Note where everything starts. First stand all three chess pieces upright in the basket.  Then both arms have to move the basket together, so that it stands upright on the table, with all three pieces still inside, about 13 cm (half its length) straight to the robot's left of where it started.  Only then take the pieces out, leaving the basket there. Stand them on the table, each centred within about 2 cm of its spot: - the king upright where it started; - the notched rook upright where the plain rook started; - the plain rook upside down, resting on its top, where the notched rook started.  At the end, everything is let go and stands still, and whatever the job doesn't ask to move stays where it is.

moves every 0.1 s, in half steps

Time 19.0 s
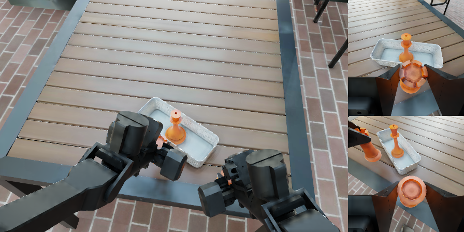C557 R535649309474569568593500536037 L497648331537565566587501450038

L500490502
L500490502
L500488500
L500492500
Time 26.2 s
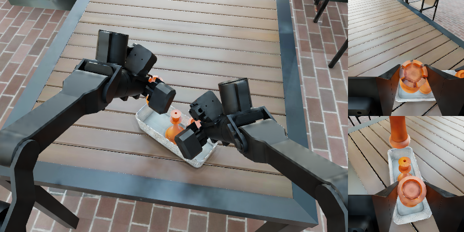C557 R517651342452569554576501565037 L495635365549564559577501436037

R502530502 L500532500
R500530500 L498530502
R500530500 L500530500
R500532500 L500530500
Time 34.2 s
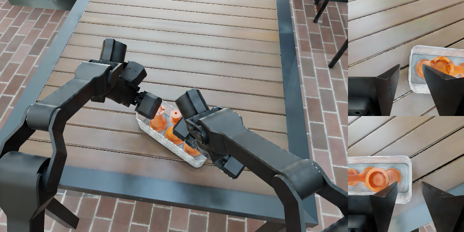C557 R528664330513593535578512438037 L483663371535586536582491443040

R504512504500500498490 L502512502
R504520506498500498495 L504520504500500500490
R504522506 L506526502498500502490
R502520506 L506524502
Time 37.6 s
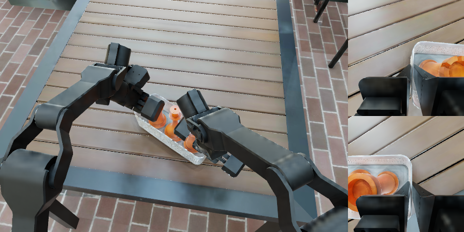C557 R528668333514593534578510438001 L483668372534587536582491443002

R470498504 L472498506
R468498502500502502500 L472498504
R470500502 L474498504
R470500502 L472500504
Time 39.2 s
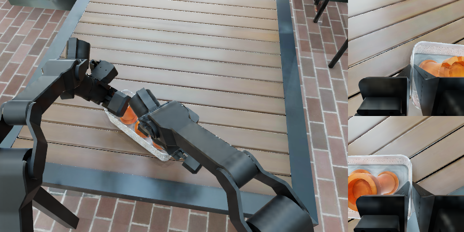C557 R506667335515593534577511437001 L462667375535587535580491441002

R476500504 L478500504
R470500504 L472498506
R470500504500502500500 L472500504
R470500502 L472500506
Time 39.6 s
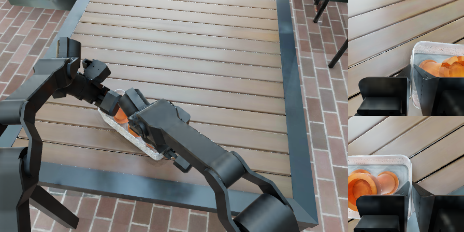C557 R500667336515593534576511436001 L457667376536587535580491441002

R470500502 L472502506500502500499
R470500502 L472500504
R478502502 L480500503
R484508501 L484506503
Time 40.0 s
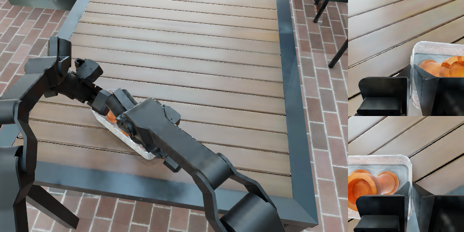C557 R495668336515593534576511436001 L452668377536587535580491440002

R488516501500502502500 L490512503
R492514501 L494514502
R496512500 L498512500
R498514500 L500512502
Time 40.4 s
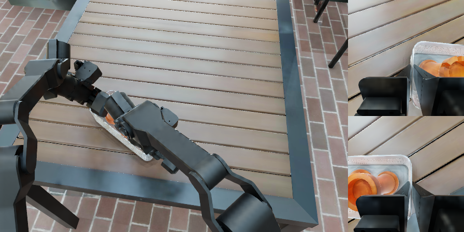C557 R494670336515593534576511436001 L451670377536587535579491440002

R498516500 L500516500
R500514502 L500514500
R500512500 L500510500
R498506500500500500522 L498506500500500500521
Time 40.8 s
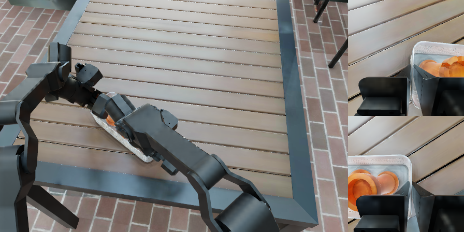C557 R494672336515593534576511435003 L451672377536587535579491440004

R500504498498500500522 L500504500498500500521
R500500500500500500517 L500502500498500500517
hold
hold
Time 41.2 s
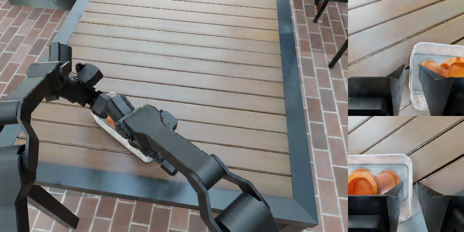C557 R494673336515593534576511436021 L451672377536587534579491440022

hold
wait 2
R500490498 L496488498
R498478496 L494476498
R498472494 L494470498
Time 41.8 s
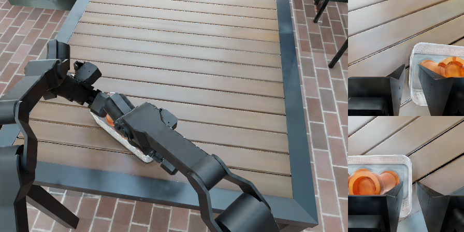C557 R493670336515593534576511436021 L450670377536587534580490440022

R498470494 L492470497
R500470494 L494472496
R499470492 L492472497502500500500
R500478494 L496476498
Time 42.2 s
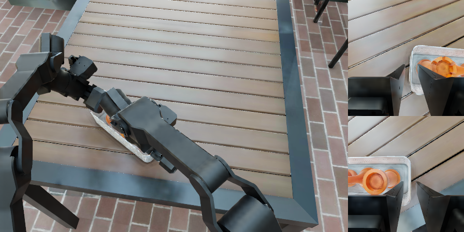C557 R493664334515593534576511436021 L449664377536587535580491440022

R498480500502500502529 L490480501502498502517
R498476502504500504529 L486480501504498502518
R498470502506500506516 L482474503506498500508
R498470502504500504500 L482474503506496500500
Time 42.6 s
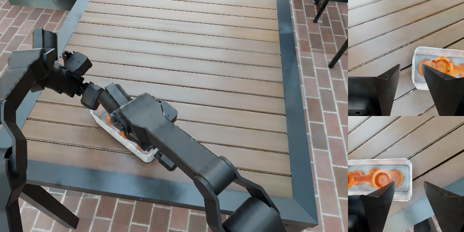C557 R493659335513592537575515436050 L446660377535586538581493441038

R498470502504500504500 L484476503
R498470502504500504500 L484476501504496502500
R500478502504500504500 L486478501
R500478502504500504500 L486484501504498500500
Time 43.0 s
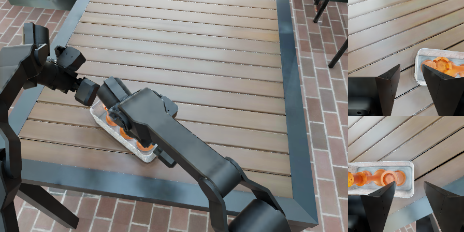C557 R492654335511591539575519437050 L443655378534585541582495443038

R500478502504502504500 L486482501504498500500
R498486500 L490484501
R500496500 L494490500
L494494500502498500500
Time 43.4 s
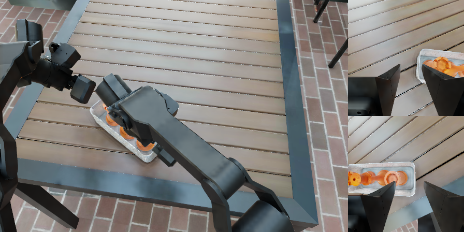C557 R492652335510591541574521436050 L441652378533584543582496444038

L494494500
L496496498
L498494500
L498496500
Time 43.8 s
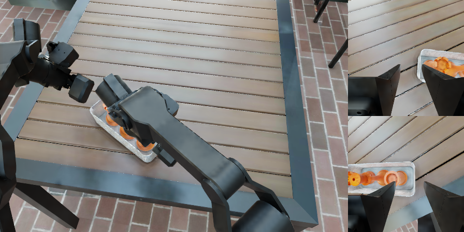C557 R492652335510591541574521436050 L440651378533584544583496444038

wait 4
R498500502500498500500
R496504504500492500500
R491506511502484502500
R487510515504476504500
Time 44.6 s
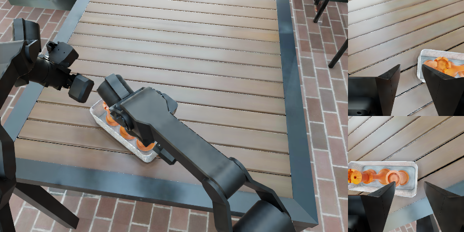C557 R491653337506590542578522442050 L440651378533584544583496444038

R483510517506470504500
R483512519510466503500
R482510521512460503500
R480508524516456503500
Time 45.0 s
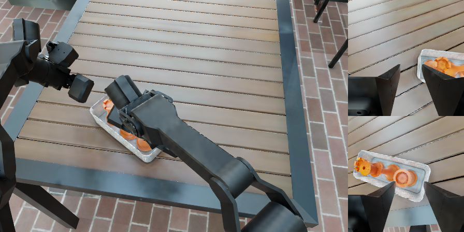C557 R487655340491587548589528465050 L440651378533584544583496444038

R480506522520452501500
R481502519526450500500
R483498517528448498500
R489498515532450496500
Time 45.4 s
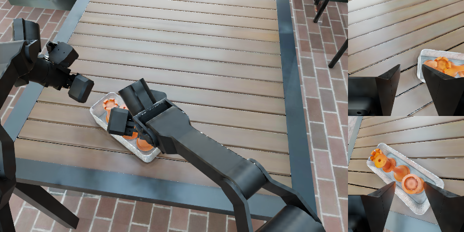C557 R484655345473578556595531503050 L440651378533584544583496444038

R491492511536450495500
R492490507538452493500
R496488502537456491500
R500484498539460491500
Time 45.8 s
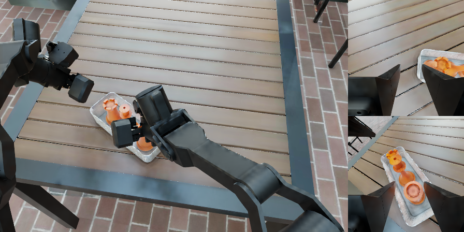C557 R483653346456565562589522540050 L440651378533584544583496444038

R502482496537464491500
R502484494535470489500
R503484492531474490500
R503488492525480492500
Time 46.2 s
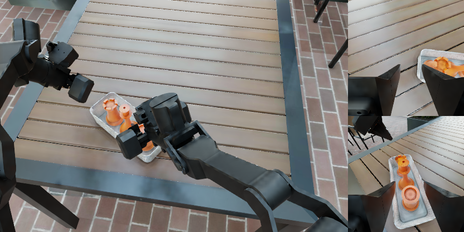C557 R483650345446553566579505561050 L440651378533584544583496444038

R501492492520486495500
R502494496512492497500
hold
hold
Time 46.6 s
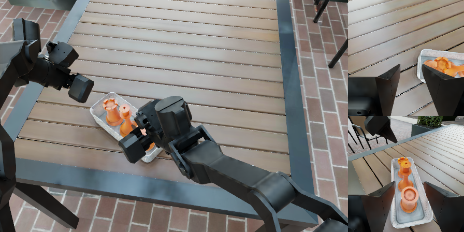C557 R483649344443549566576500565050 L440651378533584544583496444038

hold
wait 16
R500508502 L502494500504484498506
R502520504 L502490500506470494506
R500526504500500500508 L504490496507462491507
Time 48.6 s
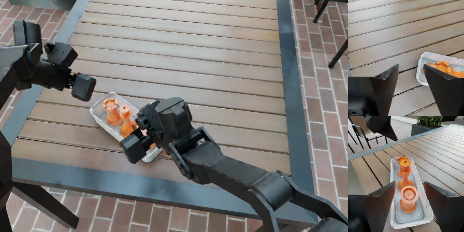C557 R484651345443549566576499565052 L440650378529582550589496455044

R498526502500500500508 L501486492509464489500
R498526502500500500508 L501488490509464487506
R498526502 L503486490509464485500
R498526504 L501488490511464485500
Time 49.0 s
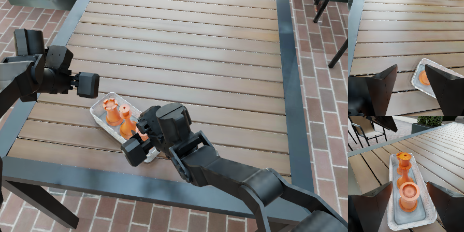C557 R483655345443549566576499565060 L440647376521576561597490478049

R496526504 L505488488513466483500
R496526506 L503488488513468481506
R494524506 L503486490513468481506
R494524506 L501488490513470481506
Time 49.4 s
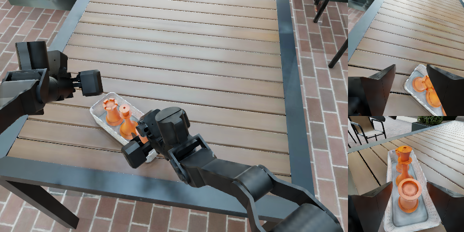C557 R483660346443549566576499565060 L441645374515568572598479499055

R492522507 L501488490513472481500
R495518508 L501490490512474479505
R494518506 L501486492516474477500
R496510502500500500466 L501488490516474475500
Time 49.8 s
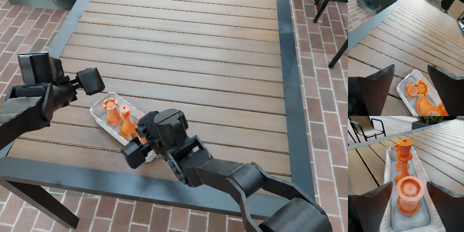C557 R482664348443549566576499566054 L442642372510559580592465514059

R500502502500500500466 L503488490516474475500
R500500500500500500479 L503486490516476475505
R500500502500500500489 L503488490516476473505
R500502502500500500489 L501490490516478471506
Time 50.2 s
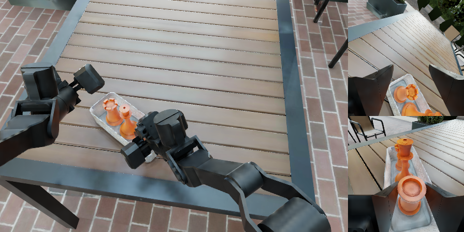C557 R481664348443549566575499566038 L442640371505548588581447525063

R498500500500500500489 L501490490518478471500
R500492500 L503488490518480471506
R500482500 L503488490518482471500
R500476500 L501486490518482471500
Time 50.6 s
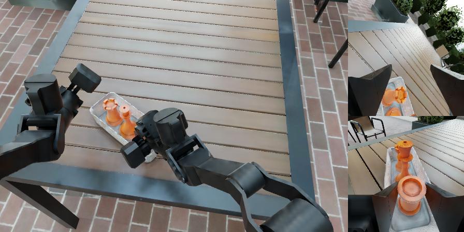C557 R482662348443549566575499566038 L443637369501536593565429527069

R500474500 L501488490518482469500
R500474500 L501486490520484468500
R500476500 L501488490518486469500
R500484500 L502492494511492481500
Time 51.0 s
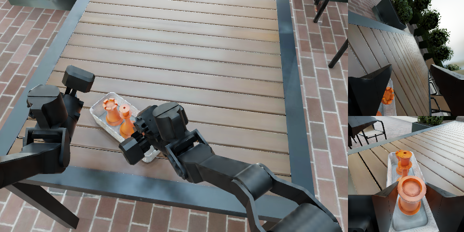C557 R482658348443549566575499566038 L443634367497525597546415524069

R500486500 L502494496511494483506
R500482500 L502494494513494481506
R500484500 L502494494512494479500
R500484500 L502494494511494481500
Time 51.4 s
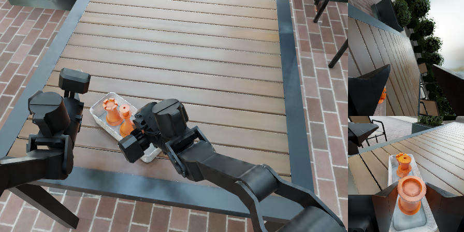C557 R482655348443549566575499566038 L443633366495518598534408518074

R500486500 L502496494511494483500
R500484500 L502494494511494481500
R500486500 L502496496509496483500
R500486500 L500496496507496485505
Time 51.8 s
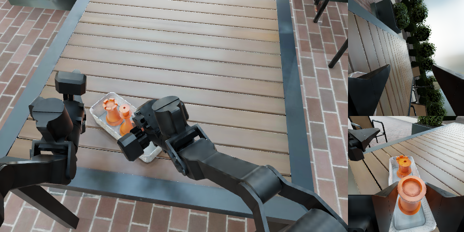C557 R482652347443549566575499566038 L443632365493512599523403513075

R500488500 L500498496507498487505
R500490502 L500498494507498487500
R500488502 L502496494507498487500
R500488502 L500496496507496487500
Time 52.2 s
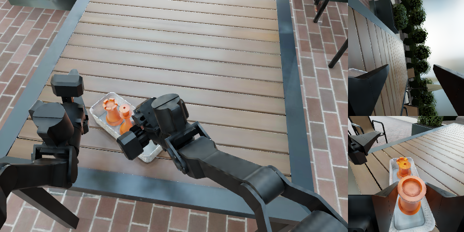C557 R482651348443549566575499566038 L443631364492507599514401508079

R498492500 L500498498505498492500
R500494498 L500498496505498492500
R500492500 L500496494507498489500
R500492500 L502496494507498487500
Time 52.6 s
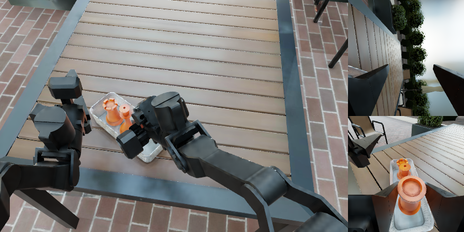C557 R482649348443549566575499566038 L444630363491503600508400504079

R500492500 L500498494507498487500
R502490500 L500498494507498487500
R500492500 L500500494503498492500
R500494500 L500498498
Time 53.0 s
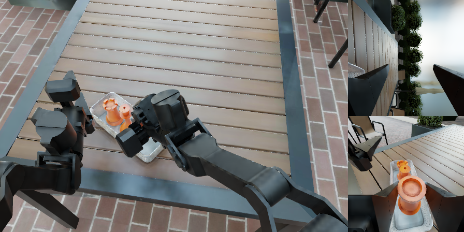C557 R482647348443549566575499566038 L444630362490500600500400500079

hold
hold
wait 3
R502498498495506512490
R506500496492510525490
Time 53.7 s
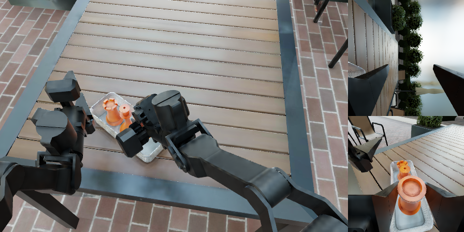C557 R482647347442548567577504564038 L444630362490501599500400501079

R509500491488514531490
R509498489486514533490
R509498487485514535490
R511496487487512537490
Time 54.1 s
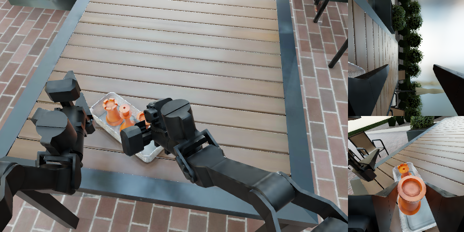C557 R484647345440540569580528554038 L444630362490501599500400501079

R513498485487512535490
R513496485485512535490
R513494483485510535490
R513494483485508535490
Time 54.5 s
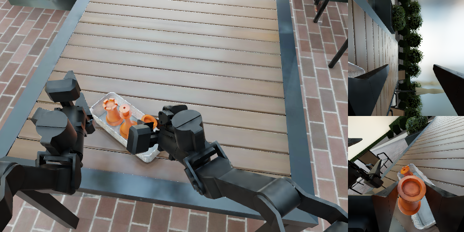C557 R486645342437532571574551543038 L444630362490501599500400501079

R515494483485508535490
R513490483485508535490
R511488485485508537490
R509488487485506537490
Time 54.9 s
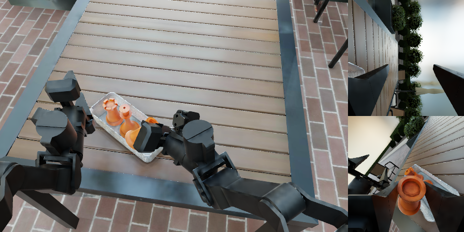C557 R488643339435523572561572532038 L444630362490501599500400501079

R509484487485506535490
R509484487485504535490
R507482491485504537490
R505482492485502537490
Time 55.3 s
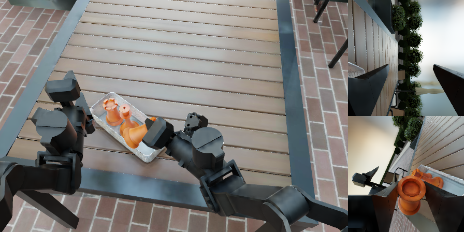C557 R490639337433514573542588521038 L444630362490501599500400501079

R504480494485502535490
R504480494483500535490
R504480494483500535490
R506480494483500535490
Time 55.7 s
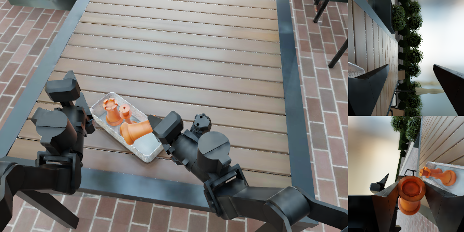C557 R491635336432506573519598510037 L444630362490501599500400501079

R504478494483498535490
R504478494483496535490
R502488496490498523490
R502498498497500508490
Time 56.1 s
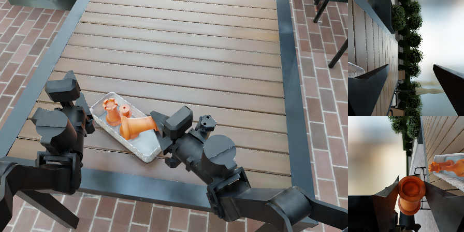C557 R491631335431499572499600501037 L444630362490501599500400501079

hold
hold
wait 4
L517500487500504500500
L561502451500514500500
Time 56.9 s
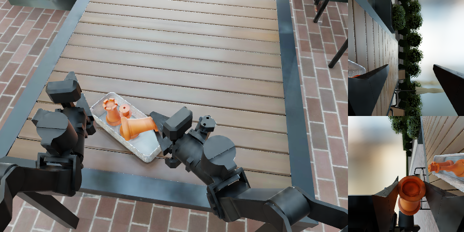C557 R491631335431499572499600501037 L446630360492501600500400501079

L607508406500528500500
L625510370500536500500
L614510357500538500500
L587512371498532500500
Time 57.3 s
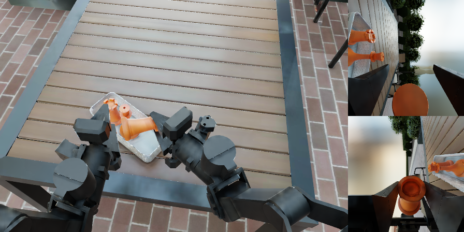C557 R491631335431499572499600501037 L470631335516501599500400501079

L550508412500522500500
L517502463500508500500
L501500492
hold
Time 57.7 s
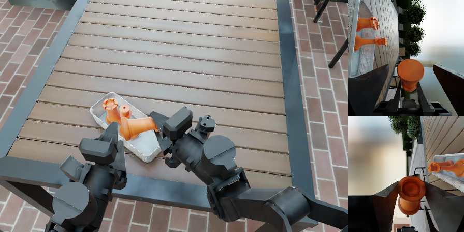C557 R491631335431499572499600501037 L474632327522501598500400501079

hold
hold
L505498508
L509500511
L513500519
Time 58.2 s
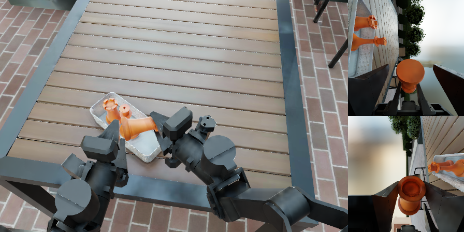C557 R491631335431499572499600501037 L475631329522501598500400501079

L516502521
L518500521
L511500513
L509500511
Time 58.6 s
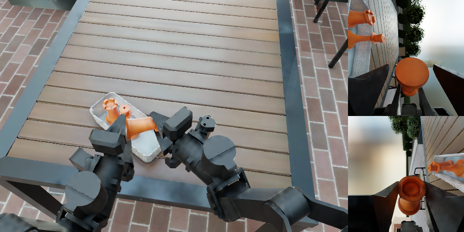C557 R491631335431499572499600501037 L478632332522501598500400501079

L507502512
L505502508498500500460
L500502502498500500460
L500502500500500500474
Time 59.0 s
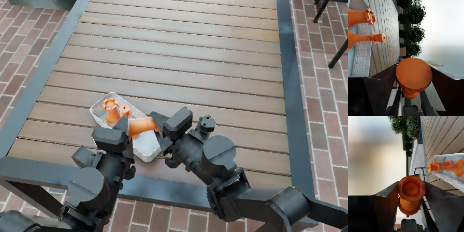C557 R491631335431499572499600501037 L478632334522502598501400502051

L500498500500500500489
L500498500500500500489
L500500500500500500489
R500500500500500498529
